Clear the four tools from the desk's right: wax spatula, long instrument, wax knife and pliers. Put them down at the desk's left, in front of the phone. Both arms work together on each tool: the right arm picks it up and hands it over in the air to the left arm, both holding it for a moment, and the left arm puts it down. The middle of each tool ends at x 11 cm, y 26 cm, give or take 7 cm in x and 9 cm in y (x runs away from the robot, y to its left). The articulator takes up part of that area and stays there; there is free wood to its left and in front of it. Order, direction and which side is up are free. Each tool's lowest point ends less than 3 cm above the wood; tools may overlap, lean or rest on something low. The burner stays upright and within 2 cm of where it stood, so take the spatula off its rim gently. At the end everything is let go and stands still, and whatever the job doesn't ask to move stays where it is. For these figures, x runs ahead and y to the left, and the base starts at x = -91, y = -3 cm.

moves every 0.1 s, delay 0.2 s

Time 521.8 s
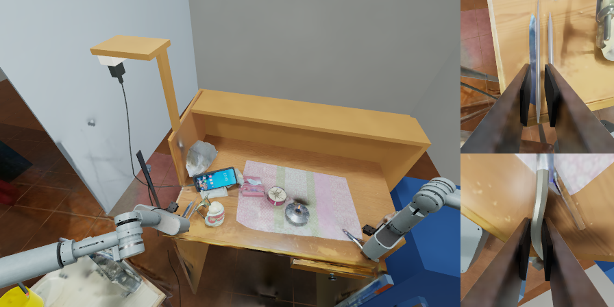C543 R614689324499600500584501555012e667573264 L454684351519587546593500462015e364609269 E500544

R474464510500484500490 L505464485501511500500
R465467514500482500490 L522468493501514499500
R461471515501481500490 L535472499501514499500
R457472515501481501490 L542472500502514499500
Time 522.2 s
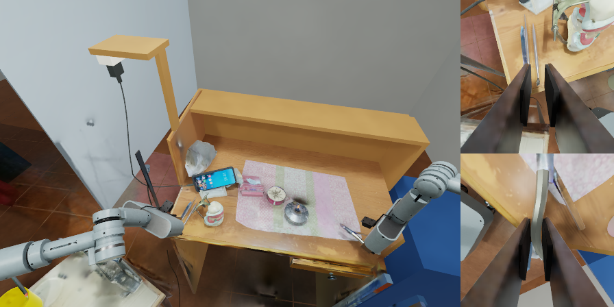C543 R606675326500600499572501569012e664569268 L456668344525587544587500451015e360604271 E500544

R458472515500482500490 L544472500501515499500
R457472515500481500490 L545472500501515498530
R456472515501481501490 L545471500501514498530
R457472515501482500490 L545472500501515499512
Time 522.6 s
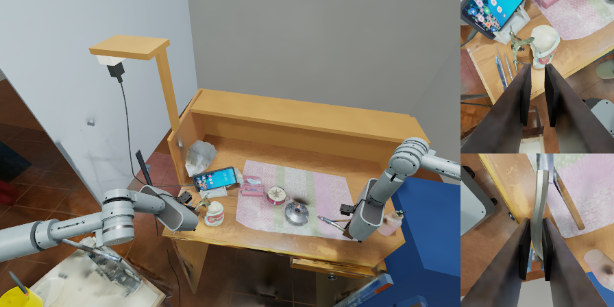C543 R590664331500600499552501585012e655566278 L473657344535585539575499434023e365598278 E500544

R458472515500481500490 L545471500502515499500
R457472515500481501490 L545471500502514499500
R457472515501482500490 L545472500501515499500
R458472514501482500490 L545472500501515498500
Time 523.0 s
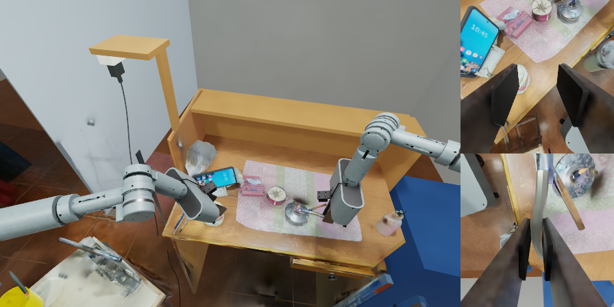C543 R571652337500600499525501597012e642563288 L493645343545584531558499419044e376591287 E500544

R457471514500481500490 L545471500501514498500
R457472514500481500490 L545472500501514499500
R457472514500482501490 L545471500501515499500
R469460506500490500490 L533470502501508499500
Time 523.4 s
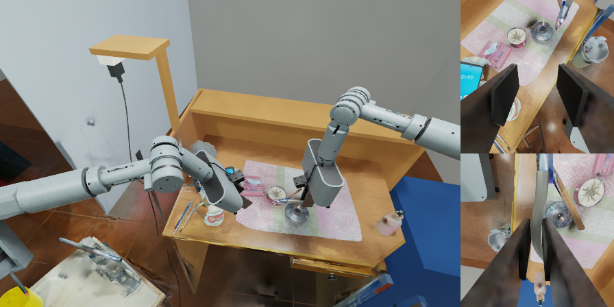C543 R554640344500600500496500600012e627557296 L512634343552583521538499407044e390583294 E500544

R481450499 L521469504
R491470500 L510482502
R498492501 L503495501
hold
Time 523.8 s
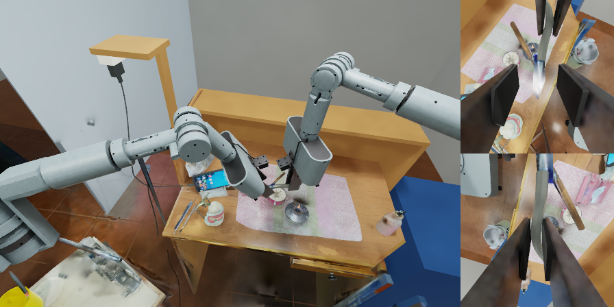C543 R541622346499600500482500598012e616550299 L525621344555582517528501404044e401575298 E500544

hold
hold
L500500500500500500460
L500500500500500500460
L500500500500500500475
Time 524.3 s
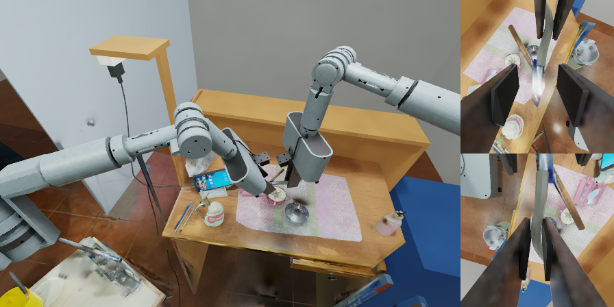C543 R541622346499600500482500598012e616549299 L525621344555582517528501404035e402574298 E500544

L500500500500500500487
L500500500500500500487
L500500500500500500487
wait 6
R500501500500500500523
R500501500500500500524
R500500500500500500513
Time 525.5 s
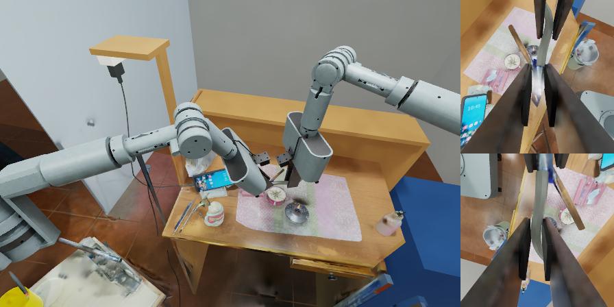C543 R541622346499600500483500598022e616549299 L525621344555582517528501404013e402574298 E500544

hold
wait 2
R511489503500500500508
R521478506500500500508
R513485505
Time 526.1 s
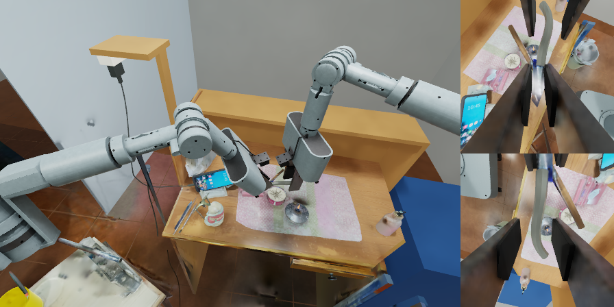C543 R542622346500600500482500598038e616549299 L525621344555582517528501404013e402574298 E500544

R503496502
hold
hold
hold
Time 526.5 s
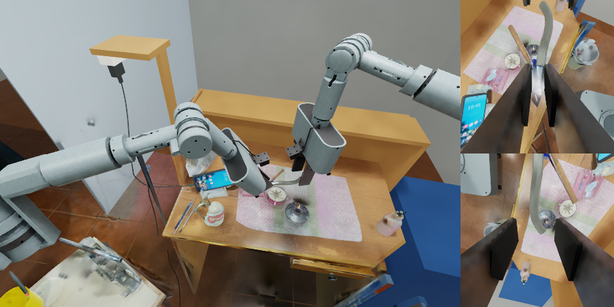C543 R547617348500600500483500599042e619546299 L525621344555582517528501404013e401574298 E500544

L497503502500499500490e499502500
L487511506499495501490e492508498
L474522511499490502490e484516495
L462532514500486502490e474523491
L452540514500483502490e467529487
L444545513499481502490e463533482
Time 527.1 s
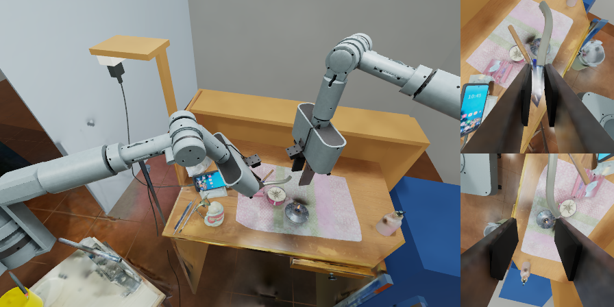C543 R547617348500600500483500599043e619546299 L517628348552583522539500408013e397579296 E500544

L439547509500479501490e460534477
L435547504501478500490e456534472
L434544498501479500490e457532468
L436539493501479499490e459528466
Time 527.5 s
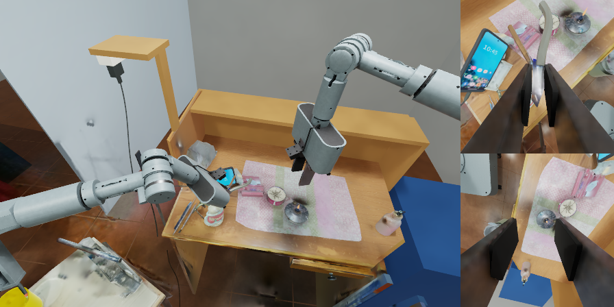C543 R547617348500600500483500599043e619546299 L493646354541583537566501425013e381592288 E500544

L442534488502481498490e461524465
L448528485503484498490e465519466
L455521484502486498490e469514469
L463516485502489498490e476510474
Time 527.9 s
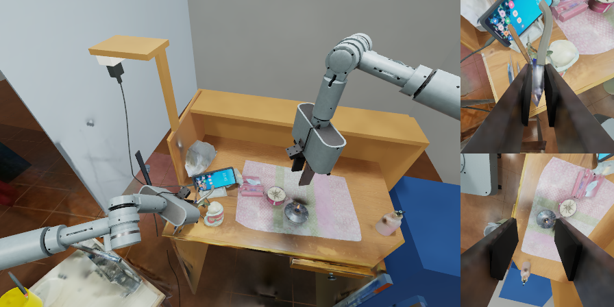C543 R547617348500600500483500599043e619546299 L464662350528580552587501451013e363604272 E500544

L474511488502492498490e482507480
L485506492501495499490e491504488
L495502496e497502496
hold
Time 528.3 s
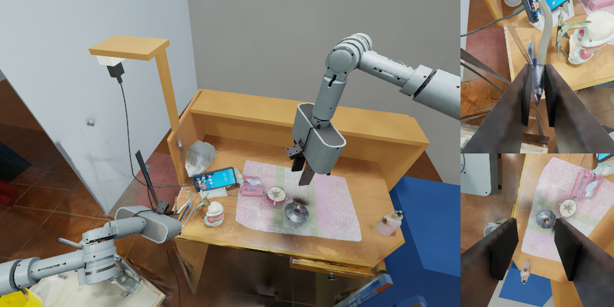C543 R547617348500600500483500599043e619546299 L452667346523578558593500462013e354607264 E500544

hold
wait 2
L501506502499500501490
L502511504
L502513505498500501490
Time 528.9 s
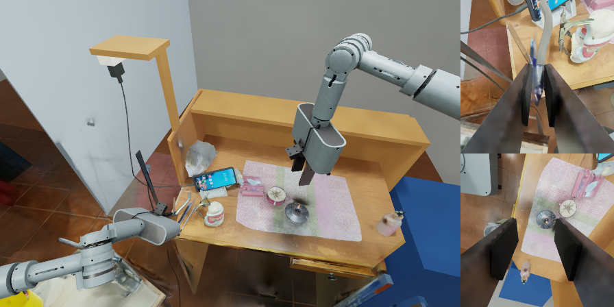C543 R547617347500600500483500599043e619546299 L452667345523578558593500463013e354608263 E500544

L502513505
L502512505499500500490
L502513505498500501490
L501510503
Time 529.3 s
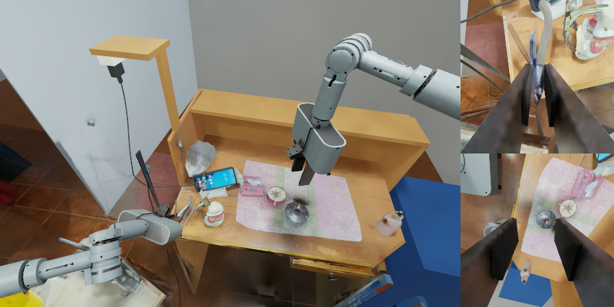C543 R547617347500600500483500599043e619546299 L452673347522580556593500464013e356609264 E500544

L502509504
L502511505498501500490
L502513504
L502512505499500501490
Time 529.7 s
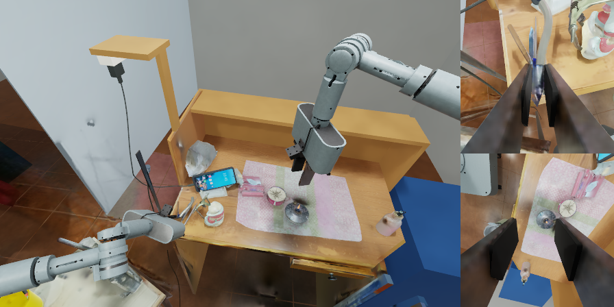C543 R547617347500600500483500599043e619546299 L453679348522582553593499463013e359609265 E500544

L502513505498500501490
L502512505
L501509504499500501490
L501506501
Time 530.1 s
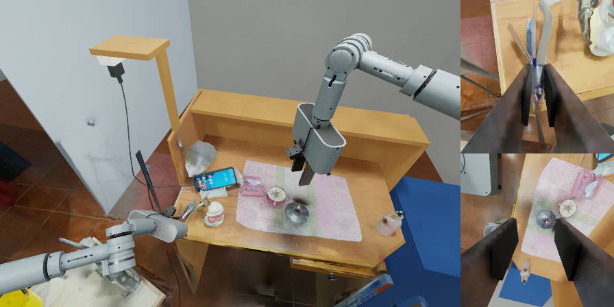C543 R547617347500600500483500599043e619546299 L454683350521583552593499463013e361610266 E500544

L501504500
L500503500500500500514
L500501500500500500511
hold
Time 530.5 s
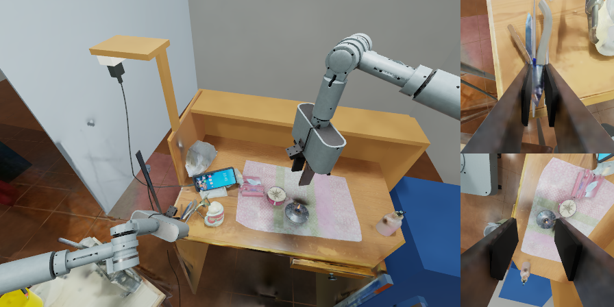C543 R547617347500600500483500599043e619546299 L454686351521583551593500463017e362610267 E500544

hold
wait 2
L495481489
L491462477
L490457474
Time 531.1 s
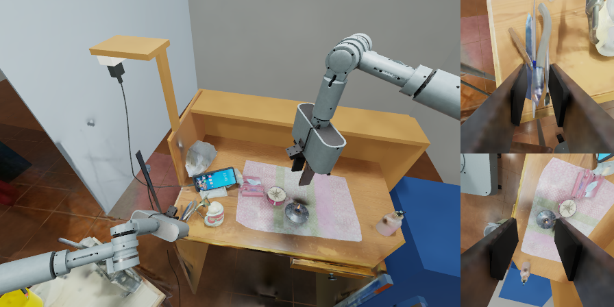C543 R547617347500600500483500599043e619546299 L454683349521584551593500462024e360609267 E500544

L489457475
L495476486
L499494498
hold
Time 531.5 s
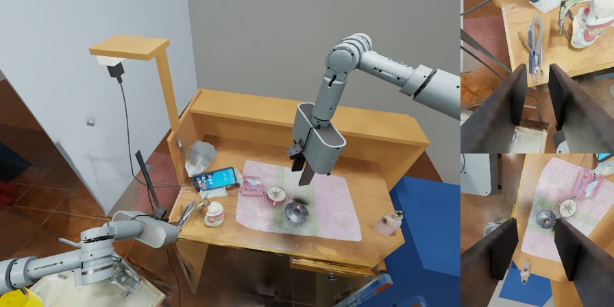C543 R547617348500600500483500599043e619546299 L451668340521583551593500462024e354606265 E500544

hold
hold
hold
hold
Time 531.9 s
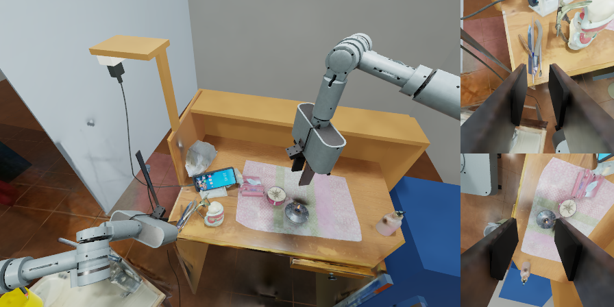C543 R547617347500600500483500599043e619546299 L451667339521583551592500462024e353606264 E500544

hold
hold
hold
hold
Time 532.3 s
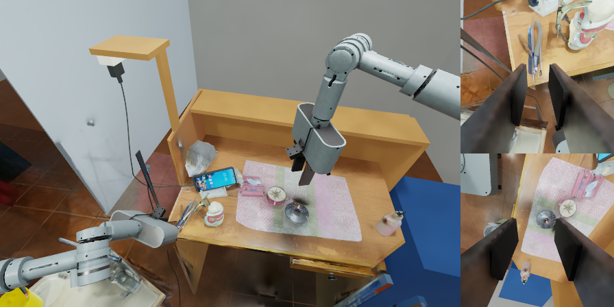C543 R547617347500600500483500599043e619546299 L451667339521583551592500462024e353606264 E500544

hold
hold
hold
hold
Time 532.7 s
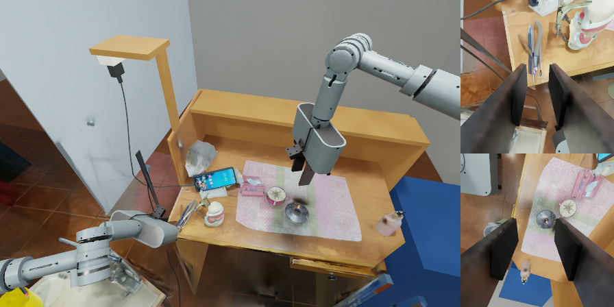C543 R547617347500600500483500599043e619546299 L451667339521583551592500462024e353606264 E500544

done
